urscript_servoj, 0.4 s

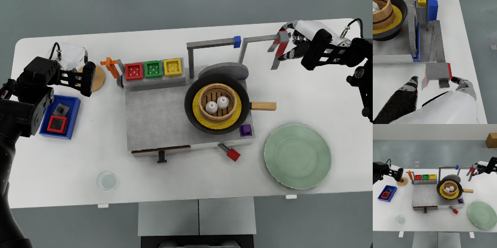R joints 66 -32 13 44 -70 15 14, 577 -247 133, 10 68 -73, 99 -3 11, 57, tips 0 113 196, 3 185 209, -15 120 160, -37 126 155, -58 132 150. L joints -78 25 28 -36 69 -5 -6, 582 304 58, 6 -6 -100, 98 -19 7, 45, tips 5 97 200, 6 175 212, 18 115 159, 40 119 155, 62 123 151. Camera 146 -8 861, 30 2 -95, -5 -100 -4
servoj([1.1450, -0.5562, 0.2275, 0.7617, -1.2167, 0.2620, 0.2509]) # right
rq_move(105) # right
set_thumb([0.000, 0.113, 0.196]) # right
set_index([0.003, 0.185, 0.209]) # right
set_middle([-0.015, 0.120, 0.160]) # right
set_ring([-0.037, 0.126, 0.155]) # right
set_little([-0.058, 0.132, 0.150]) # right
servoj([-1.3653, 0.4299, 0.4972, -0.6256, 1.1957, -0.0911, -0.0982]) # left
rq_move(141) # left
set_thumb([0.005, 0.097, 0.200]) # left
set_index([0.006, 0.175, 0.212]) # left
set_middle([0.018, 0.115, 0.159]) # left
set_ring([0.040, 0.119, 0.155]) # left
set_little([0.062, 0.123, 0.151]) # left

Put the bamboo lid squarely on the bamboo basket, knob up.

rq_move(89) # right
set_thumb([0.000, 0.114, 0.196]) # right
set_middle([-0.015, 0.120, 0.159]) # right
servoj([-1.3133, 0.3858, 0.4951, -0.5501, 1.1938, -0.0699, -0.1212]) # left
rq_move(147) # left
